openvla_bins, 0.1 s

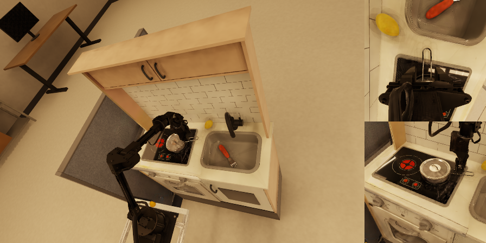R 23 65 924, 43 54 72, -9 82 -56, 36. Camera 844, -43 -53 -73

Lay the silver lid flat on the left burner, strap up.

128 128 128 128 128 128 165
